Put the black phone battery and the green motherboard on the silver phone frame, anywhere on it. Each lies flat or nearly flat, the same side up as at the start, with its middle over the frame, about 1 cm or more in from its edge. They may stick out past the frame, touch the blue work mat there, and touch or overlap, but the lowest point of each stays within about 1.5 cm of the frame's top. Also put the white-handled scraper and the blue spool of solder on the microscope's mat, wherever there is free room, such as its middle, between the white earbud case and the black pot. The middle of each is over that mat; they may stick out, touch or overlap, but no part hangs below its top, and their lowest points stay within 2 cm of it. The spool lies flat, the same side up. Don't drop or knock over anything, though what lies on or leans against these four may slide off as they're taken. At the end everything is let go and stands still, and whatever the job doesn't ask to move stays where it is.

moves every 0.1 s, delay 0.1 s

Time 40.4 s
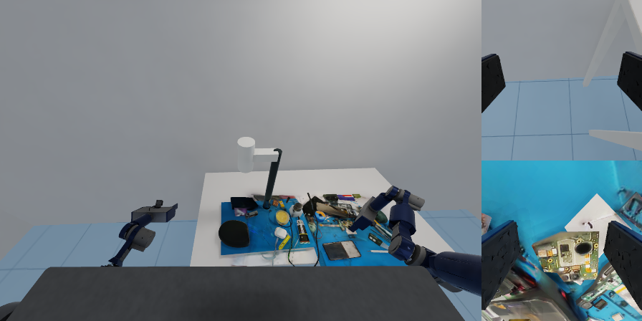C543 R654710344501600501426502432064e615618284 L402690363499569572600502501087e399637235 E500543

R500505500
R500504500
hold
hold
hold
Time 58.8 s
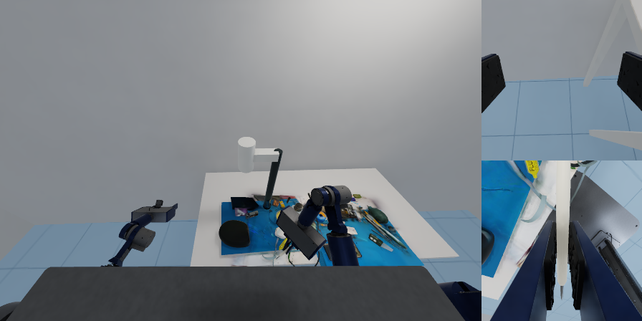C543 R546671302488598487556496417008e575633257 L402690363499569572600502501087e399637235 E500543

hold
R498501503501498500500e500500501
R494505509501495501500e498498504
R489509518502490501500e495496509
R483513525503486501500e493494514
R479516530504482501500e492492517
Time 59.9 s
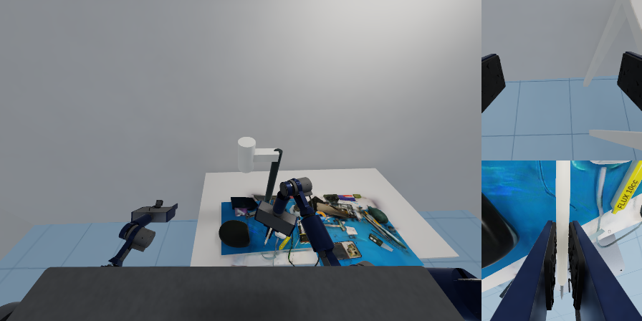C543 R530687324494600492592503462008e569626270 L402690363499569572600502501087e399637235 E500543

R480519524505476497500e490486518
R483517520505479497500e492488515
R488514516504482498500e494490512
R492510512503487498500e495492509
R495505507502493499500e497495506
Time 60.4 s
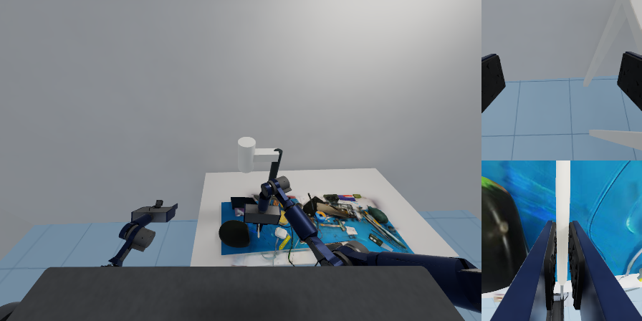C543 R522695334500600499600500497008e565620277 L402690363499569572600502501087e399637235 E500543

R498501503501497500500e499498502
hold
hold
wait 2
R500507500
R499513500
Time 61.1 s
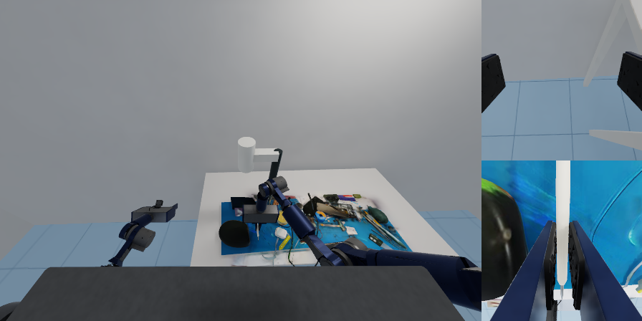C543 R521697335500600500600500500008e564619278 L402690363499569572600502501087e399637235 E500543

R499516500
R499516500
R500515500
R500515500
R500509500499500499515
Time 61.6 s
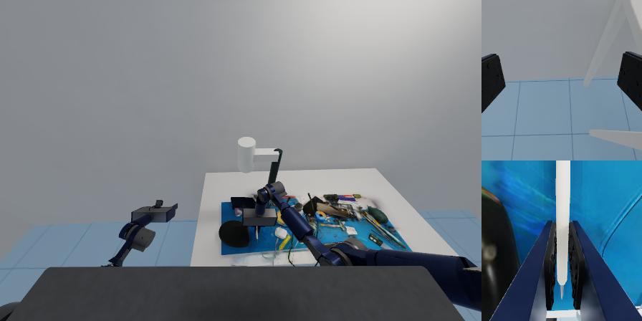C543 R521705335500600500600500500008e564619279 L402690363499569572600502501087e399637235 E500543

R500502499499500499515
R500499500500500500506
hold
hold
hold
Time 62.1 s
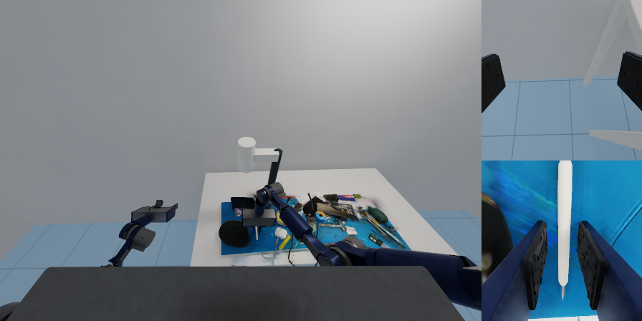C543 R521705335501600500600499500022e563618279 L402690363499569572600502501087e399637235 E500543

R500493500
R499485500
R500482500
R500482500
R500483500500500500540
R500483500500500500540
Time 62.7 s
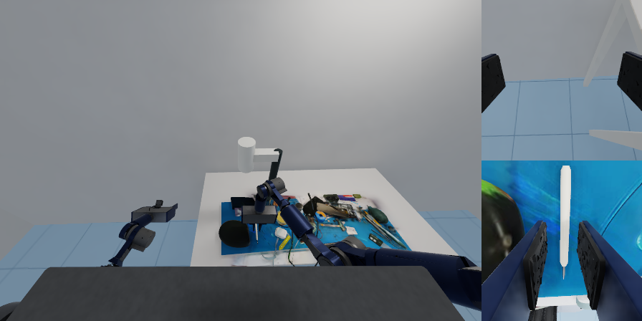C543 R520697335500600499600500501044e563618279 L402690363499569572600502501087e399637235 E500543

R500491500500500500528
R500498500500500500511
hold
hold
hold
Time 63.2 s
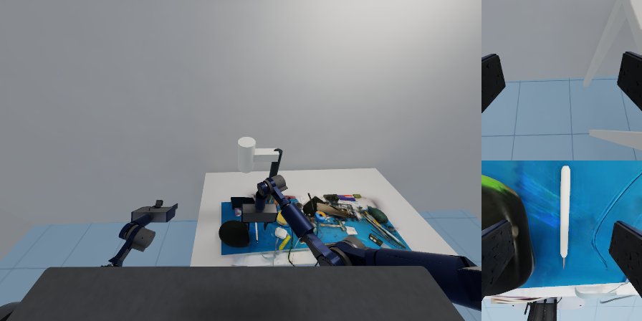C543 R520694335500600499600500501072e565619279 L402690363499569572600502501087e399637235 E500543

R508496503500499500500e505502501
R530485511500496499500e517504505
R553472517501493497500e530505508
R564465518501491496500e536504510
R558466513501491496500e534502509
R539476507501495497500e523501506
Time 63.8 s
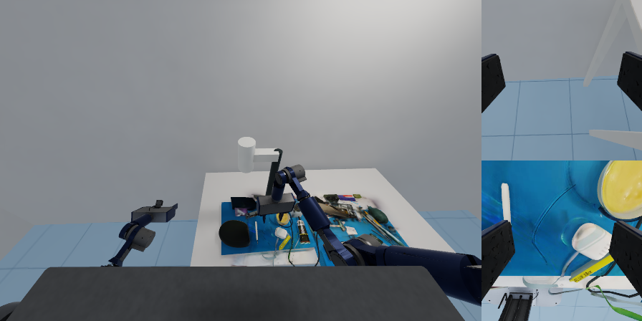C543 R545681342505600500599495513072e575620282 L402690363499569572600502501087e399637235 E500543

R516490502e510500502
R503498501
hold
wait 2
R530500511500509499500e513498505
R595496535500530496500e540490518
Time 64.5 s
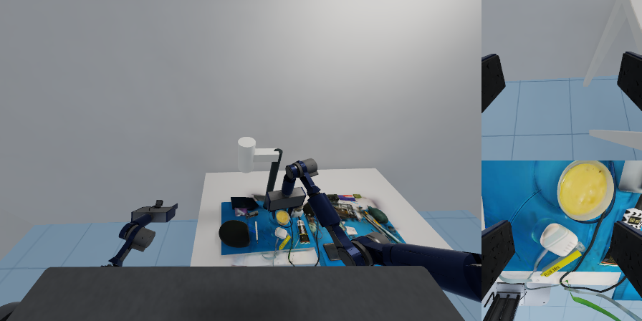C543 R552678344506600500599494512072e584619285 L402690363498569572600502501087e399637235 E500543

R644486548501546495500e560481526
R620480537503538497500e551481520
R553488515502517499500e523491508
R509497502
hold
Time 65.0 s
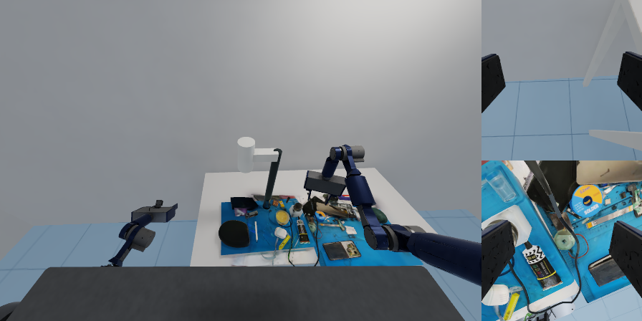C543 R597672359511599499592489462072e601614292 L402690363499569572600502501087e399637235 E500543

hold
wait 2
R511512501500502502500e506503497
R535538500501507507500e517508489
R553555496502511510500e525511483
R548545493501510506500e521508486
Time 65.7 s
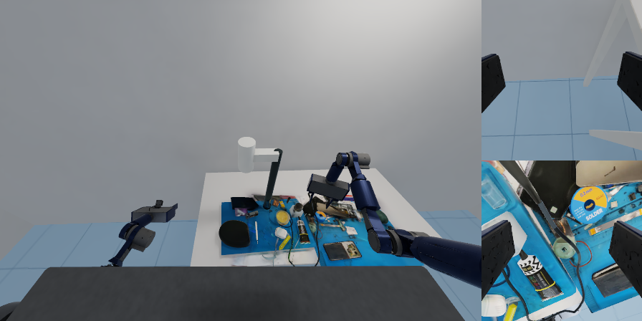C543 R608686359502600500589498455072e604615289 L402690363498569572600502501087e399637235 E500543

R523520496500505502500e509502494
R505504499
hold
hold
hold
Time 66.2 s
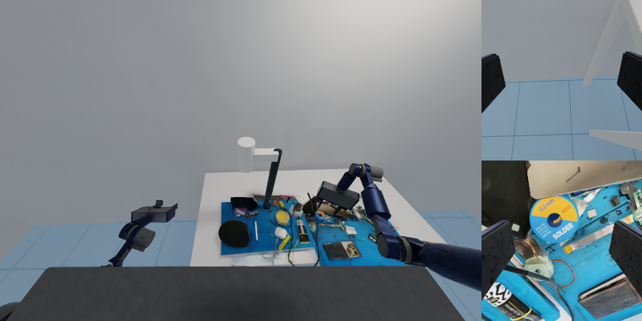C543 R615692357501600499587499450072e608617287 L402690363499569572600502501087e399637235 E500543

hold
R498505501501500500495
R496510503501500501495
R497512502
R499512500
R500510500
R500505500
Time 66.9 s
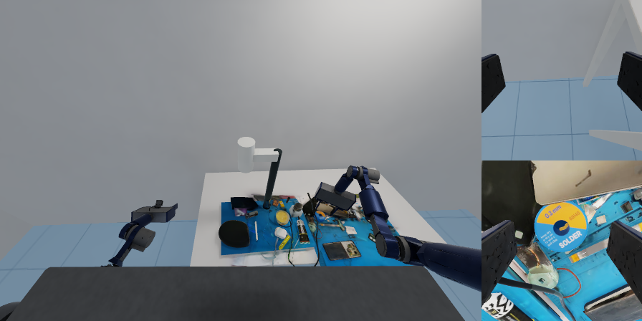C543 R614696358500600501587501450069e607617287 L402690363499569572600502501087e399637235 E500543

R500504500
R500505500
R500505500
R500505500
R500505500
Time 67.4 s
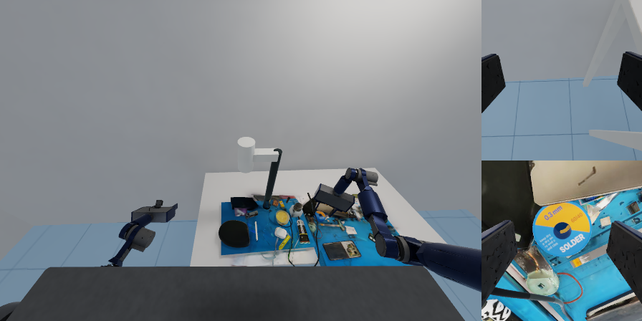C543 R614699358499600501587501450069e607617287 L402690363499569572600502501087e399637235 E500543

R500505500
R500504500
hold
hold
hold
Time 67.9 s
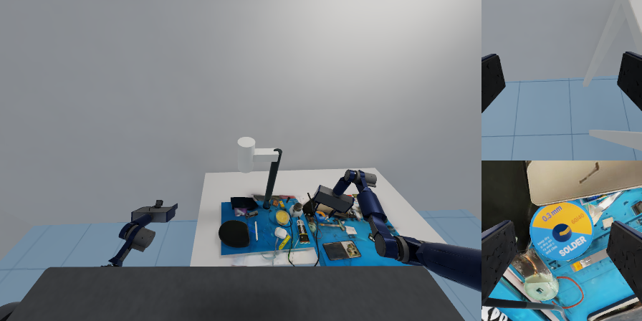C543 R614701358499600500587501450069e607617287 L402690363499569572600502501087e399637235 E500543

hold
R500506499
R500512498500500499500
R499517499
R499520500
R500512500499500500480
R500503500499500500480
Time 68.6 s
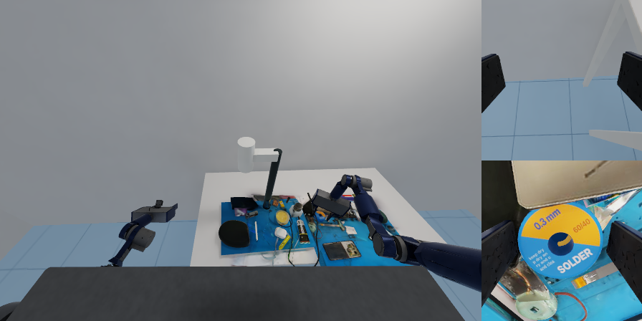C543 R614709356500600499587499450058e606617288 L402690363499569572600502501087e399637235 E500543

R500499501500500500492
R500499500500500500492
R500500500500500500492
R500499497
R501499494
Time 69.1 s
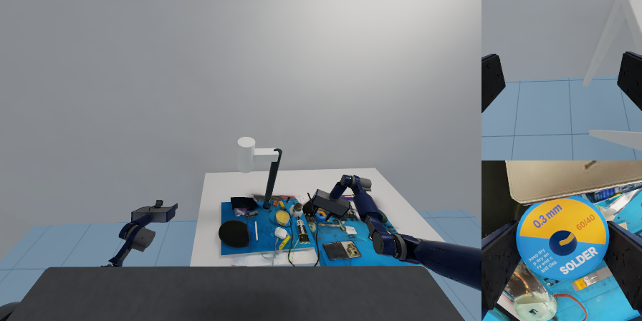C543 R614708357500600500587500451058e606618287 L402690363499569572600502501087e399637235 E500543

R501496494
R501494493
R501479490
R502465486
R502466486
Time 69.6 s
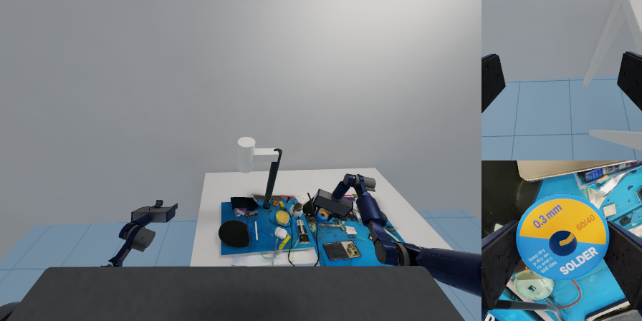C543 R613699353500600500587500452058e607620283 L402690363499569572600502501087e399637235 E500543

R502471488
R501484494
R501495499
hold
hold
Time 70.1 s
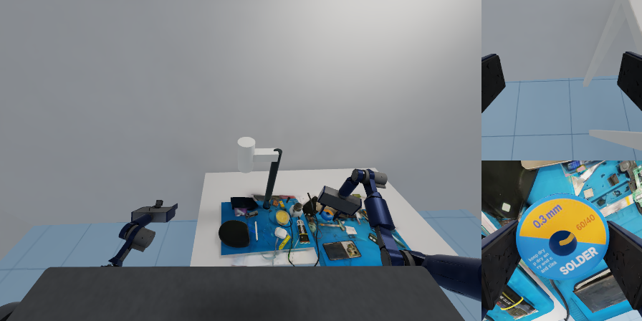C543 R614692350500600500587500451058e607622280 L402690363499569572600502501087e399637235 E500543

R488490500499496497490e494500502
R463464500498488491490e482497510
R448443499499483486490e473494516
R457449500501487488490e477493514
R481477500501495494490e490496507
R496495500
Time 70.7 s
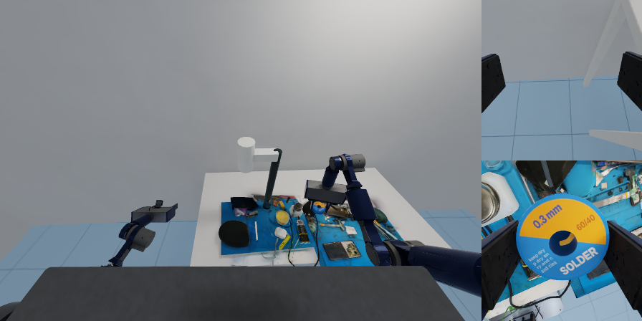C543 R595672350517599501594484469058e599620284 L401690363498569572600502501087e399637235 E500543

hold
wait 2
R474501500499498501490e487499503
R416497497499494501490e458495509
R375487493501490501490e437489512
R398482493503490500490e448488508
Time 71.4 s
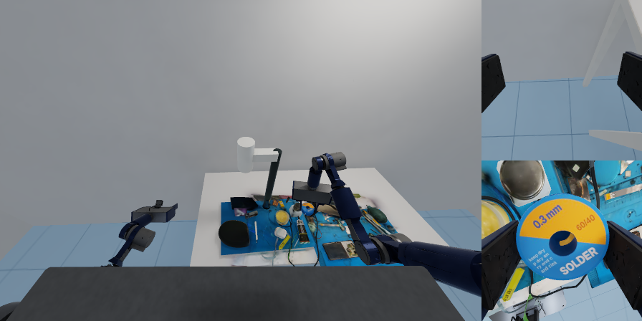C543 R567671347517599501596484475058e590619287 L402690363498569572600502501087e399637235 E500543

R456490496502495500490e477494503
R492498499
hold
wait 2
R493505500501504501490e494502496
R477518497502515505490e478508485
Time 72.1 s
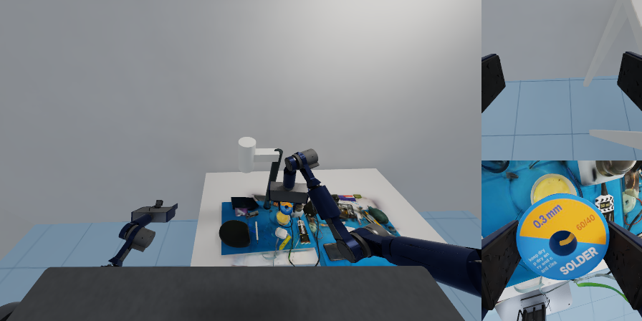C543 R556669347517598504596485476058e576617285 L402690363499569572600502501087e399637235 E500543

R461532493503526510490e462512473
R453544483502533511490e453513462
R456546476500535510490e452508460
R464540473498529508490e459502465
R478526479497518504490e474499478
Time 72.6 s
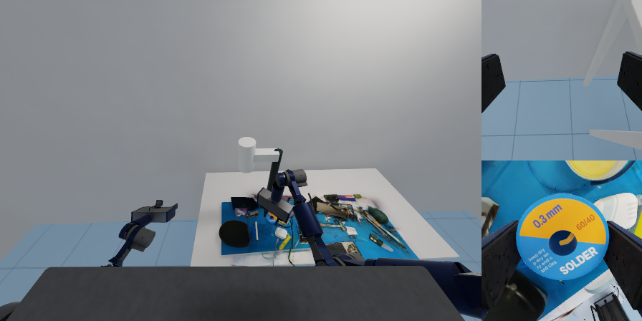C543 R535690338501600502570500428058e560621273 L402690363499569572600502501087e399637235 E500543

R491510491498507502490e490499492
R498502499
hold
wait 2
R500506500500505499490
R500511500500510499490
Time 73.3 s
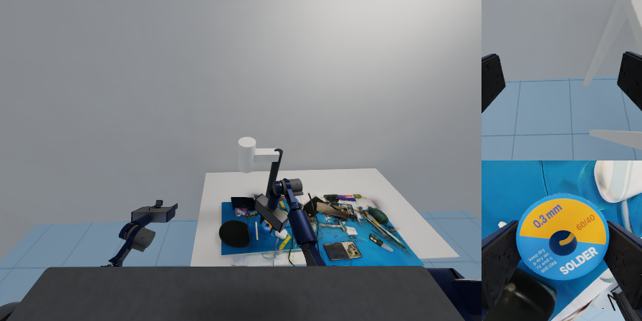C543 R533694336500600500563500422058e554621268 L402690363499569572600502501087e399637235 E500543

R500515499500514500490
R500517499500516500490
R500517499500511500490
R500516500500507500490
R500509500500504500514
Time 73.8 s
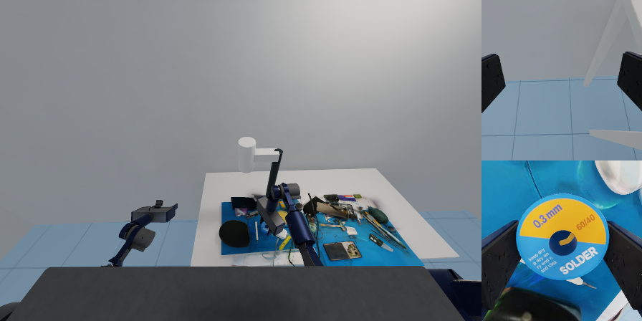C543 R533702336501600500544500410058e553620268 L402690363499569572600502501087e399637235 E500543

R500502500500501500514
R500500500500500500506
hold
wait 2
R500492500
R500485500
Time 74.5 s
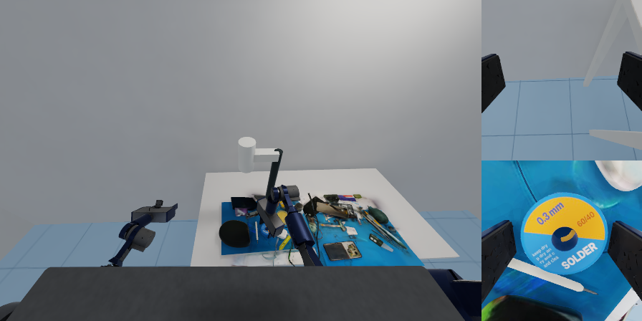C543 R533702335501600500543499410071e553620268 L402690363499569572600502501087e399637235 E500543

R500483500
R500482500
R500482500
R500483500
R499490500
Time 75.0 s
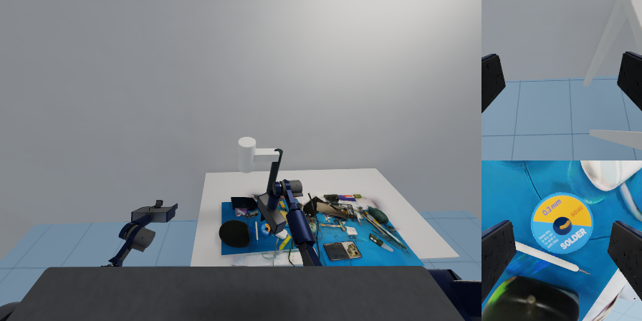C543 R533693335501600500542499409071e551620267 L402690363499569572600502501087e399637235 E500543

R499497500
hold
hold
R501497497e503503497
R503489489501501500500e509509492
R503481478e516514486
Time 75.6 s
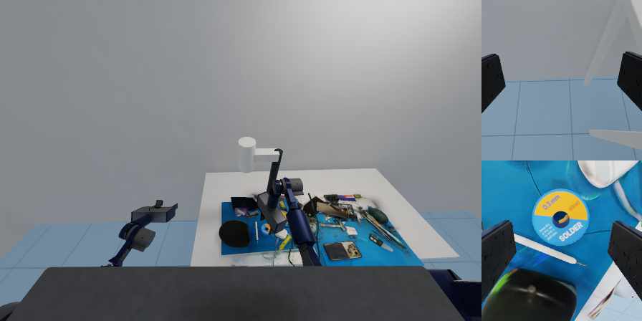C543 R533688335500600501542501409071e553621266 L402690363499569572600502501087e399637235 E500543

R501479467e520516484
R498481466499499500500e518514485
R498488474e512509490
R499495489e505504496
R500499498
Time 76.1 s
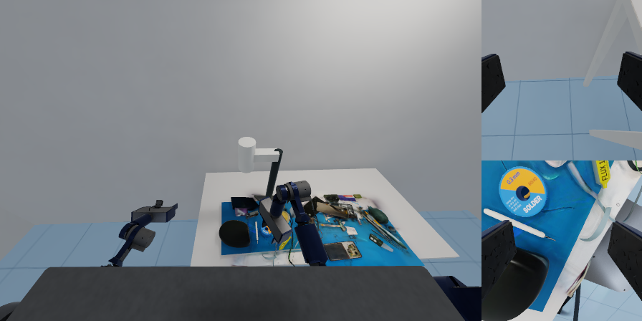C543 R533681321500600500543500410071e559626260 L402690363499569572600502501087e399637235 E500543

hold
hold
hold
hold
hold
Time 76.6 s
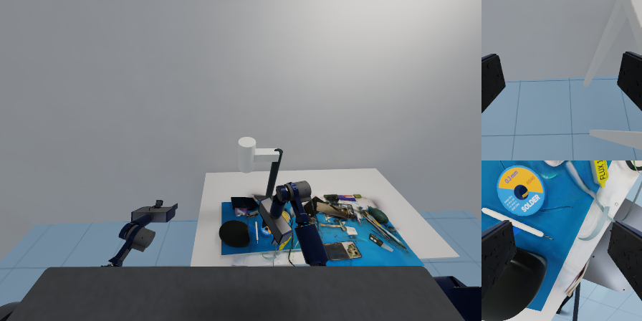C543 R533681321500600500543500409071e559627260 L402690363499569572600502501087e399637235 E500543

hold
hold
hold
hold
hold
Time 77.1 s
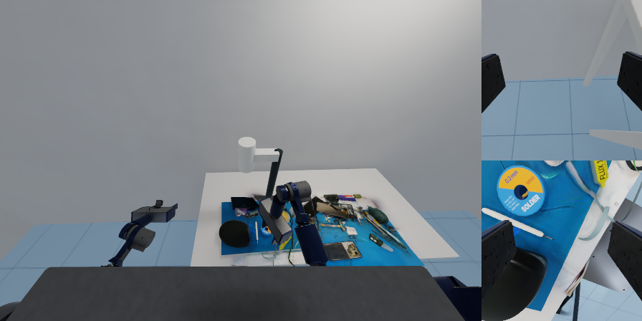C543 R533681321500600500542500409071e559627260 L402690363499569572600502501087e399637235 E500543

hold
hold
hold
hold
hold
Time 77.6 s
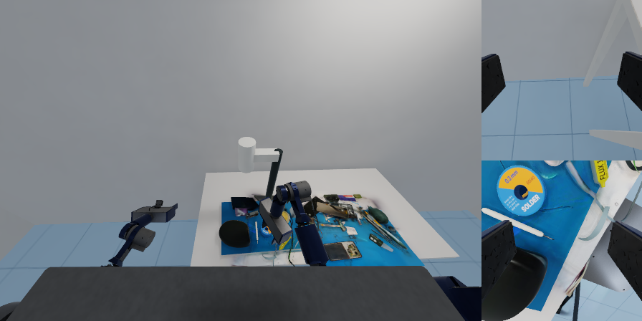C543 R533681321500600500542500409071e559627260 L402690363499569572600502501087e399637235 E500543

done
